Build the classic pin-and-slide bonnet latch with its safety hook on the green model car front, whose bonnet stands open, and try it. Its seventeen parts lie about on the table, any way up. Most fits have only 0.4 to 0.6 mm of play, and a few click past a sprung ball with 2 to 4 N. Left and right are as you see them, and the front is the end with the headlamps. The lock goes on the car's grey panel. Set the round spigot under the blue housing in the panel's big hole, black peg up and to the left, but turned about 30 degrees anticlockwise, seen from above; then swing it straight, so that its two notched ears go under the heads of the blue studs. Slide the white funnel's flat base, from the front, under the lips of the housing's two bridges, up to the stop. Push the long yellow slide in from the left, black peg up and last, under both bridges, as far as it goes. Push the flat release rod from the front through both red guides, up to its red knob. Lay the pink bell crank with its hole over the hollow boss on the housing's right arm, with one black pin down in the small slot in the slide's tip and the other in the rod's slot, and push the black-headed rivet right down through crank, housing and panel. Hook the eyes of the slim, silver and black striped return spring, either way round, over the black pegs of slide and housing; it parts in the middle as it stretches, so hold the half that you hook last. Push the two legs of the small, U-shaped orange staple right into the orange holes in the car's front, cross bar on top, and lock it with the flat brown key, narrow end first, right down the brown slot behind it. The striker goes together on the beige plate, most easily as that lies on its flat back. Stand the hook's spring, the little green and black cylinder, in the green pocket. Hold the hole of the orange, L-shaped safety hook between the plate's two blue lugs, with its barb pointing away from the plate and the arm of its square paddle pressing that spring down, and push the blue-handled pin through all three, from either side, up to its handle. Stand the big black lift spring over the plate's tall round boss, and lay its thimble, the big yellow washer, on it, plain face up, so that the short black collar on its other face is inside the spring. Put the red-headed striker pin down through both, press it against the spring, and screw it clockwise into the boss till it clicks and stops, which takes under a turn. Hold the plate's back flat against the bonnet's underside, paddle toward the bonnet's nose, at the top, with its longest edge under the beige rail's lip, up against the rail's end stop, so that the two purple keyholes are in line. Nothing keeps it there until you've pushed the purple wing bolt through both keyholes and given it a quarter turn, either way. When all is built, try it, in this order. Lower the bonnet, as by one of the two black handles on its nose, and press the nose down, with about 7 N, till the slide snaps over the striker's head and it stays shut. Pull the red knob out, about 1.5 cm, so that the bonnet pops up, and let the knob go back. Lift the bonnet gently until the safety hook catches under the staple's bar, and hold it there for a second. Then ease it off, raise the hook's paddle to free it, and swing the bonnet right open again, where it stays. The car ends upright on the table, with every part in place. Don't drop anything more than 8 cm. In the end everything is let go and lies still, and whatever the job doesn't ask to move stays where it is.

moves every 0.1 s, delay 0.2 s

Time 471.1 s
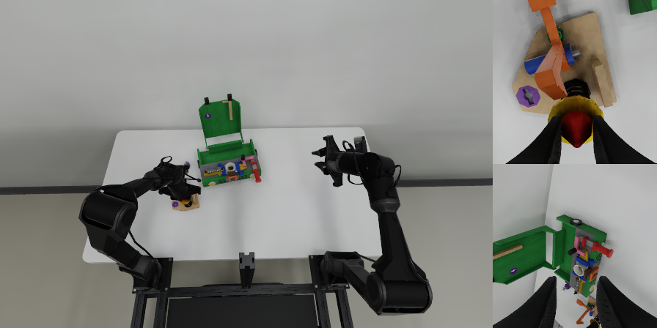C560 R555666353465575556524565428028 L443728346501600502600499496020

L500503500499536501490
L501503500499525501490
L501503500499513500490
L500503500499504500490
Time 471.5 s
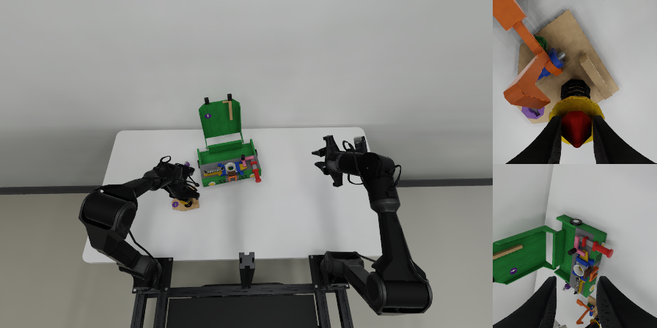C560 R555666353465575556524565428028 L443728346501600502593499463021

L500502500
L501503500
L501503500
L501502500
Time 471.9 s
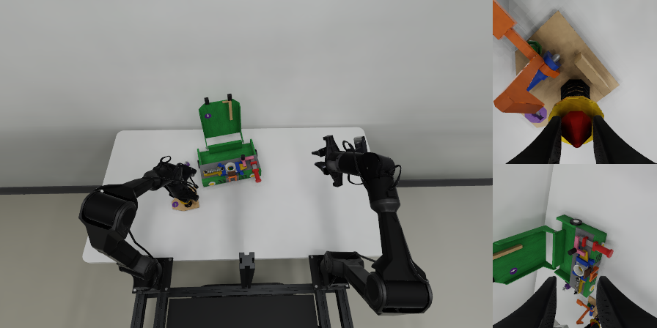C560 R555666353465575556524565428028 L443728346501600502590499456021

L501502500
L500502500
L500502500
L501502500
L501502500
L501502500
L500502500499512500490
L500502500499526501490
L500502500499536501490
L500502500499539501490
L500502500499527501490
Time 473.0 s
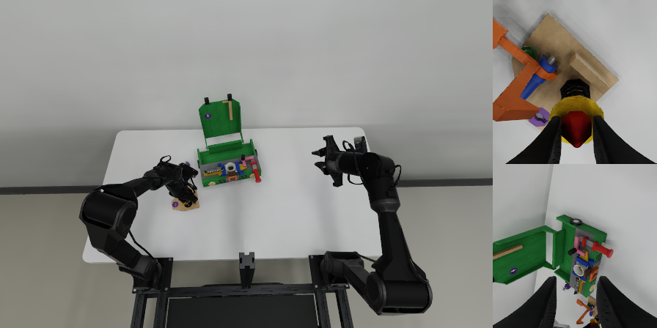C560 R555666353465575556524565428028 L443728346501600501581500442021

L500502500499514500490
L500502500499505500490
L500502499
L500502499
